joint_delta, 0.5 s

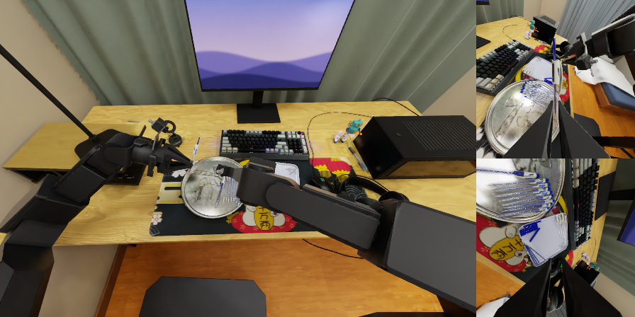R joints -127 47 118 -117 -74 4 77, 546 -221 162, 56 -20 -80, 77 -21 60, 17. L joints 73 -30 -55 94 107 -10 -59, 560 -13 197, 0 -93 -38, -92 -15 37, 7. Torso joints 197. Base. Camera 298 -163 594, 58 2 -81, 3 -100 0

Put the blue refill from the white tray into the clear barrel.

R456499494456615595464501 L500500500500500500500493 B500500500
